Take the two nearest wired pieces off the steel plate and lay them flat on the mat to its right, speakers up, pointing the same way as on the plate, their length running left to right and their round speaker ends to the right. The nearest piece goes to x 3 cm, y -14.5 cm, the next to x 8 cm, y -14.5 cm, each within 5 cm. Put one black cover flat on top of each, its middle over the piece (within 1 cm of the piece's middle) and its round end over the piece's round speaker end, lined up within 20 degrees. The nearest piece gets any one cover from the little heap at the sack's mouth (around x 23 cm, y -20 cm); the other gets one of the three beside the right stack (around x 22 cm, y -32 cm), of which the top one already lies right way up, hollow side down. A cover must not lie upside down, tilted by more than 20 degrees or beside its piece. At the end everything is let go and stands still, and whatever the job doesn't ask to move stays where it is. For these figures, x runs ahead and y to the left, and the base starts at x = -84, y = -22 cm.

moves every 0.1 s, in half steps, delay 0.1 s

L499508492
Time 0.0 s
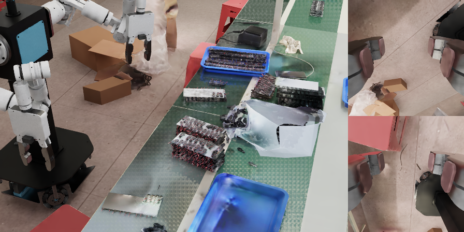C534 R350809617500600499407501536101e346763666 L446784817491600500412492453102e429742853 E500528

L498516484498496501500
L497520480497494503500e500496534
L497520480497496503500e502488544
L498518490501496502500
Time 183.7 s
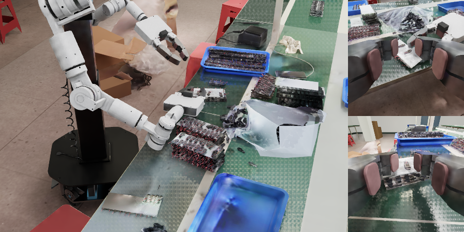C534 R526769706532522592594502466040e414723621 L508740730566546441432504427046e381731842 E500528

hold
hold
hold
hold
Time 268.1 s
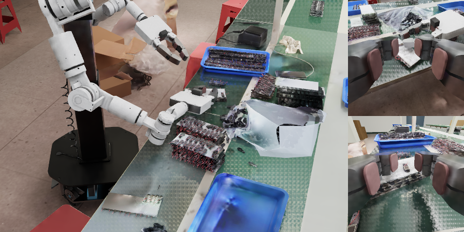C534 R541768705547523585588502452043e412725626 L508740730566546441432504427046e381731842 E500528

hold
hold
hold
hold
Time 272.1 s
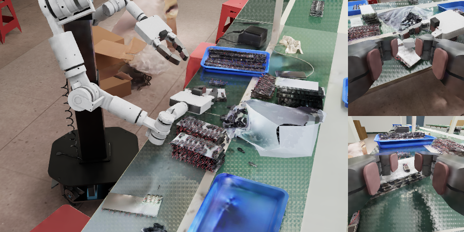C534 R541768705547523585588502452043e412725626 L508740730566546441432504427047e381731842 E500528

hold
hold
hold
hold
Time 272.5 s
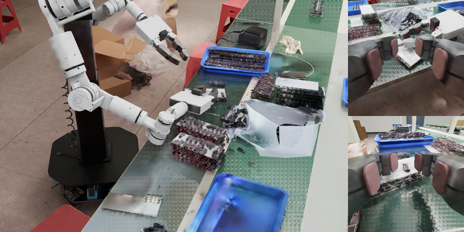C534 R541768705547523585588502452043e412725626 L508740730566546441432504427047e381731842 E500528

hold
hold
hold
hold
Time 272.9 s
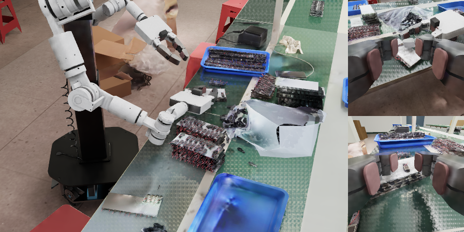C534 R541768705547523585588502452043e412725626 L508740730566546441432504427047e381731842 E500528

hold
hold
hold
hold
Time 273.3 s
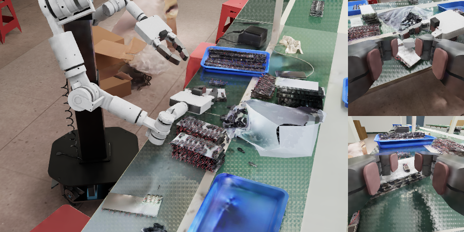C534 R541768705547523585588502452043e412725626 L508740730566546441432504427046e381731842 E500528

hold
hold
hold
hold
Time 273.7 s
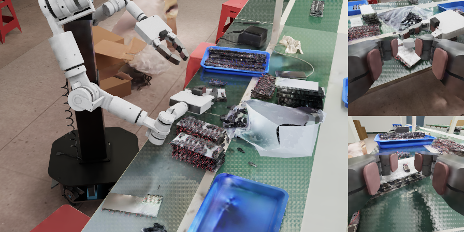C534 R541768705547523585588502452043e412725626 L508740730566546441432504427047e381731842 E500528

hold
hold
hold
hold
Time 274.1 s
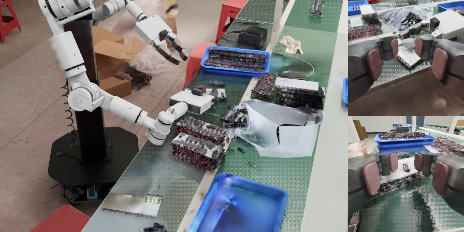C534 R541768705547523585588502452043e412725626 L508740730566546441432504427046e381731842 E500528

hold
hold
hold
hold
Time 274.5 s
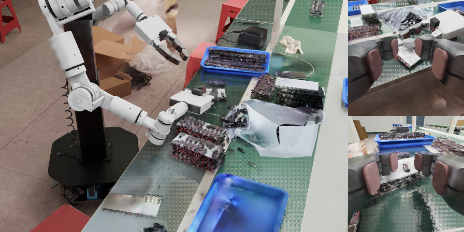C534 R541768705547523585588502452043e412725626 L508740730566546441432504427046e381731842 E500528

hold
hold
hold
hold
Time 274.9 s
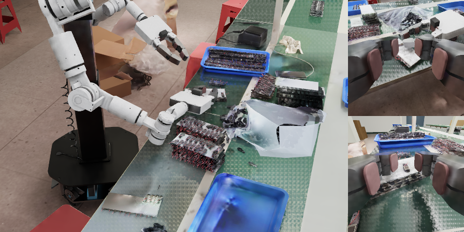C534 R541768705547523585588502452043e412725626 L508740730566546441432504427045e381731842 E500528

hold
hold
hold
hold
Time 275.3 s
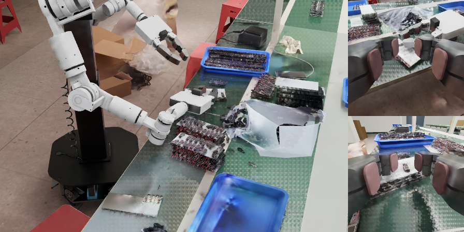C534 R541768705547523585588502452043e412725626 L508740730566546441432504427045e381731842 E500528

hold
hold
hold
hold
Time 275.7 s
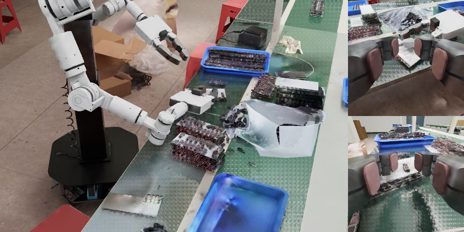C534 R541768705547523585588502452043e412725626 L508740730566546441432504427045e381731842 E500528

hold
hold
hold
hold
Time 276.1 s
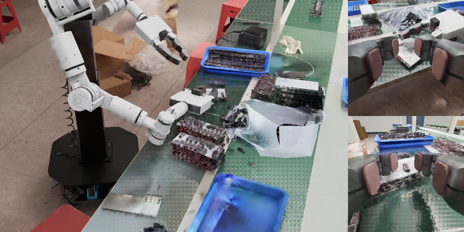C534 R541768705547523585588502452043e412725626 L508740730566546441432504427045e381731842 E500528

hold
hold
hold
hold
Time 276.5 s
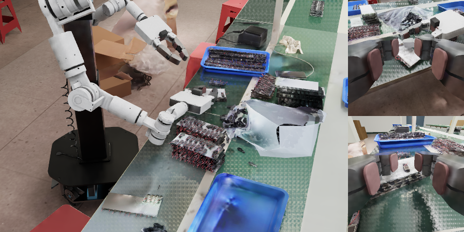C534 R541768705547523585588502452043e412725626 L508740730566546441432504427046e381731842 E500528

hold
hold
hold
hold
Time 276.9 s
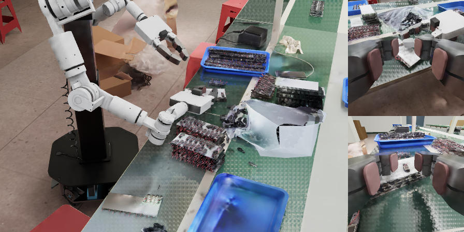C534 R541768705547523585588502452043e412725626 L508740730566546441432504427046e381731842 E500528

hold
hold
hold
hold
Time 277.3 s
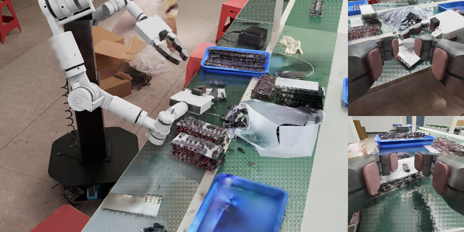C534 R541768705547523585588502452043e412725626 L508740730566546441432504427045e381731842 E500528

hold
hold
hold
hold
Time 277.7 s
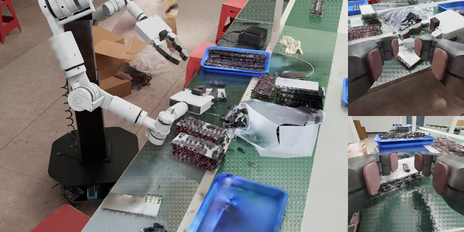C534 R541768705547523585588502452043e412725626 L508740730566546441432504427046e381731842 E500528

hold
hold
hold
hold
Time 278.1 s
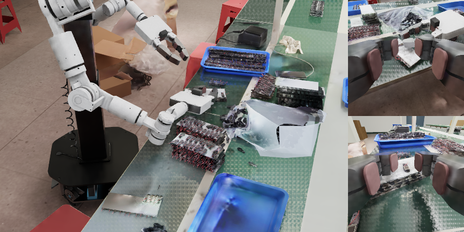C534 R541768705547523585588502452043e412725626 L508740730566546441432504427047e381731842 E500528

hold
hold
hold
hold
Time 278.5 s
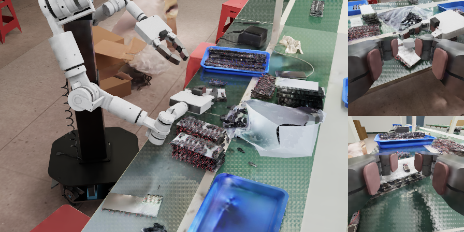C534 R541768705547523585588502452043e412725626 L508740730566546441432504427047e381731842 E500528

hold
hold
hold
hold
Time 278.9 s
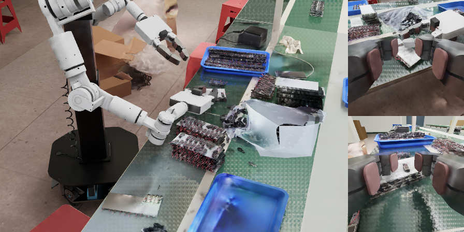C534 R541768705547523585588502452043e412725626 L508740730566546441432504427048e381731842 E500528

hold
hold
hold
hold
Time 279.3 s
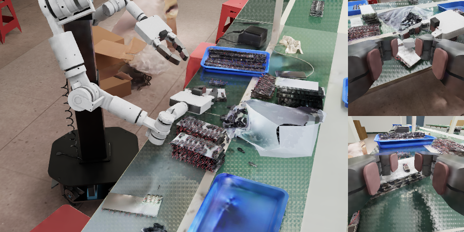C534 R541768705547523585588502452043e412725626 L508740730566546441432504427048e381731842 E500528

hold
hold
hold
hold
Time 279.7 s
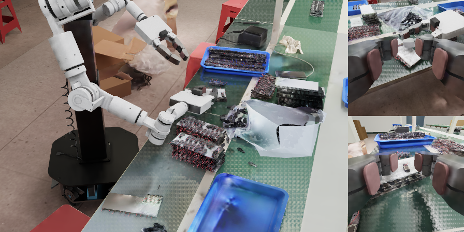C534 R541768705547523585588502452043e412725626 L508740730566546441432504427048e381731842 E500528

hold
hold
hold
hold
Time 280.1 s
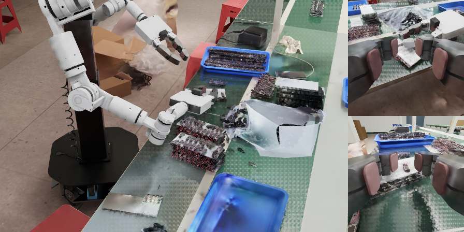C534 R541768705547523585588502452043e412725626 L508740730566546441432504427048e381731842 E500528

hold
hold
hold
hold
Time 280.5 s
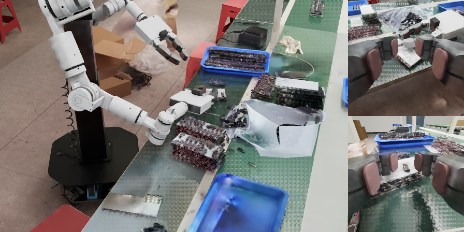C534 R541768705547523585588502452043e412725626 L508740730566546441432504427047e381731842 E500528

hold
hold
hold
hold
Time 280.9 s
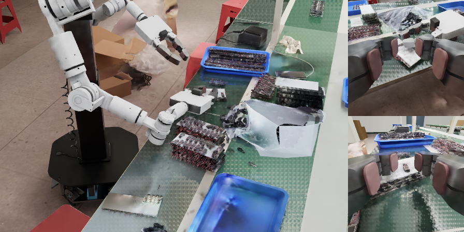C534 R541768705547523585588502452043e412725626 L508740730566546441432504427047e381731842 E500528

hold
hold
hold
hold
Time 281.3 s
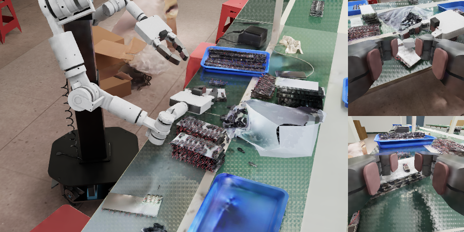C534 R541768705547523585588502452043e412725626 L508740730566546441432504427047e381731842 E500528

hold
hold
hold
hold
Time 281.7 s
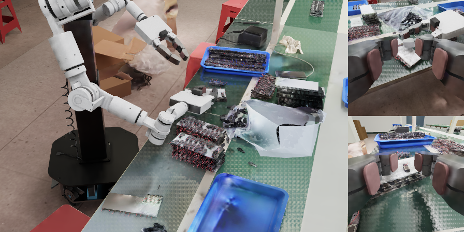C534 R541768705547523585588502452043e412725626 L508740730566546441432504427048e381731842 E500528

hold
hold
hold
hold
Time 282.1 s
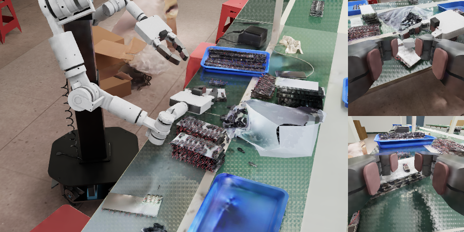C534 R541768705547523585588502452043e412725626 L508740730566546441432504427046e381731842 E500528

hold
hold
hold
hold
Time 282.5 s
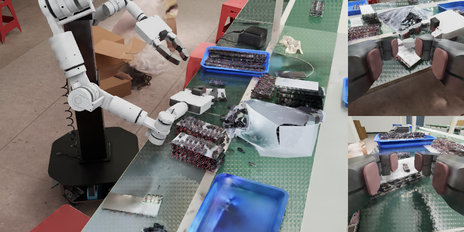C534 R541768705547523585588502452043e412725626 L508740730566546441432504427046e381731842 E500528

hold
hold
hold
hold
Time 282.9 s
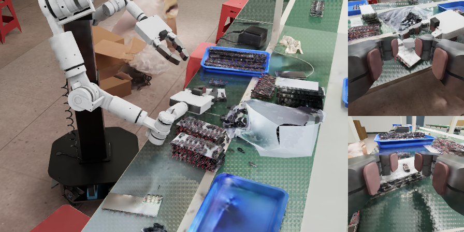C534 R541768705547523585588502452043e412725626 L508740730566546441432504427046e381731842 E500528

hold
hold
hold
hold
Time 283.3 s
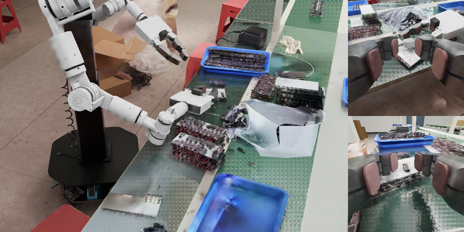C534 R541768705547523585588502452043e412725626 L508740730566546441432504427045e381731842 E500528

hold
hold
hold
hold
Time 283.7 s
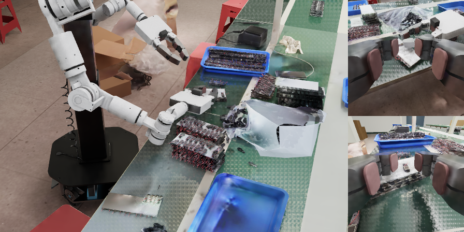C534 R541768705547523585588502452043e412725626 L508740730566546441432504427045e381731842 E500528

hold
hold
hold
hold
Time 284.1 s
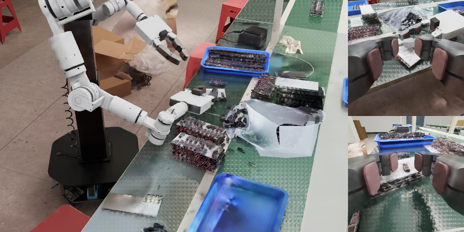C534 R541768705547523585588502452043e412725626 L508740730566546441432504427045e381731842 E500528

hold
hold
hold
hold
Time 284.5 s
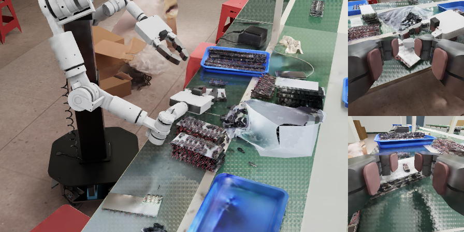C534 R541768705547523585588502452043e412725626 L508740730566546441432504427045e381731842 E500528

hold
hold
hold
hold
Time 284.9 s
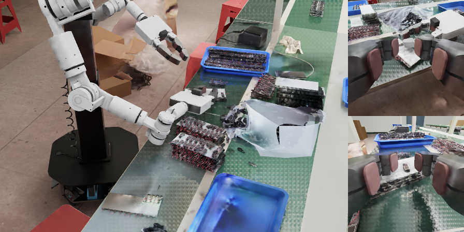C534 R541768705547523585588502452043e412725626 L508740730566546441432504427045e381731842 E500528

hold
R501502504
R505504507
R505504507
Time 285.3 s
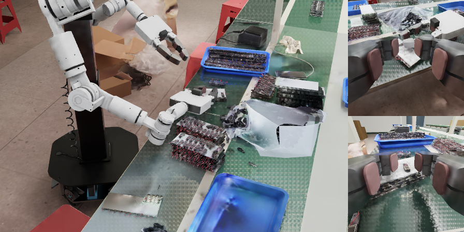C534 R541768705547523585588502452043e412725626 L508740730566546441432504427045e381731842 E500528

R505502507
R505502507500502502500
R505502507
R503500506
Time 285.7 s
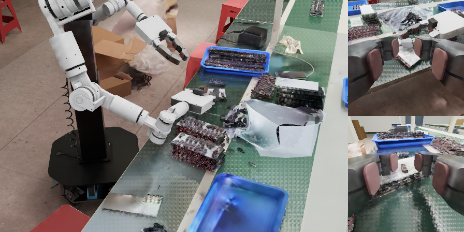C534 R543768706547523585587503451043e413725627 L508740730566546441432504427046e381731842 E500528

R501500504
R502502502
R502504502
R502504502
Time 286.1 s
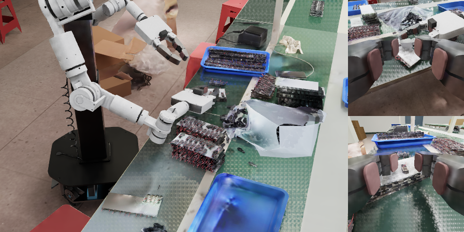C534 R543769707548523585587503451043e413725628 L508740730566546441432504427046e381731842 E500528

R502504502
R502504502
R500504502
R500504502
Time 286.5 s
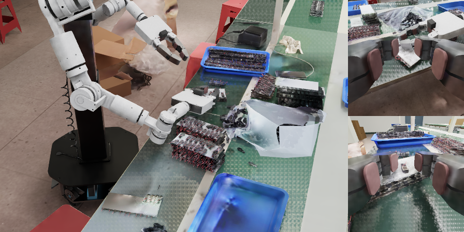C534 R543770707548523585587503451043e413725628 L508740730566546441432504427046e381731842 E500528

R500504502
R500504500
R500504500
R500504500
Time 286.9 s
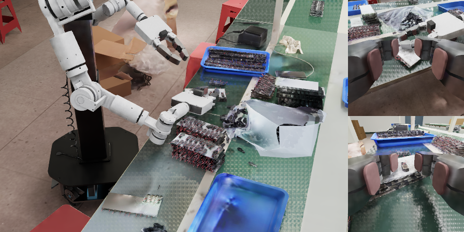C534 R543771707548523585587503451043e413726629 L508740730566546441432504427046e381731842 E500528

hold
hold
hold
hold
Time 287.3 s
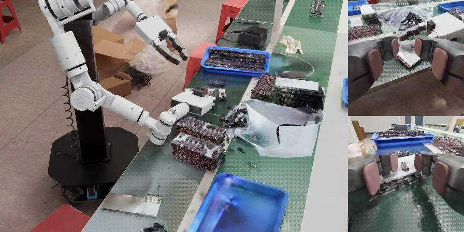C534 R543771707548523585587503451043e414725629 L508740730566546441432504427047e381731842 E500528

hold
hold
hold
hold
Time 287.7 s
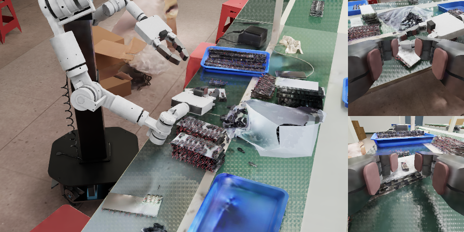C534 R543771707548523585587503451043e414725629 L508740730566546441432504427047e381731842 E500528

hold
hold
hold
hold
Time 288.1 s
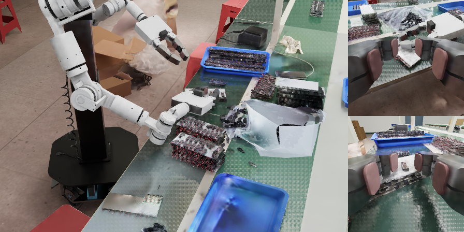C534 R543771707548523585587503451043e414725629 L508740730566546441432504427047e381731842 E500528

hold
hold
hold
hold
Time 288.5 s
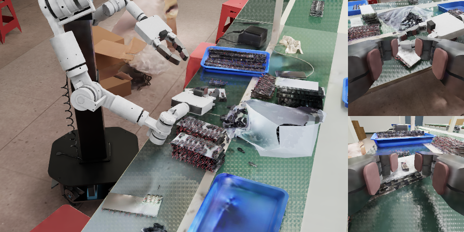C534 R543771707548523585587503451043e414725629 L508740730566546441432504427048e381731842 E500528

hold
hold
hold
hold
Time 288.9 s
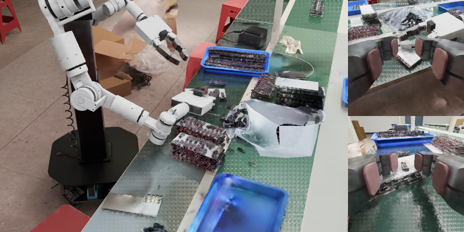C534 R543771707548523585587503451043e414725629 L508740730566546441432504427048e381731842 E500528

hold
hold
hold
hold
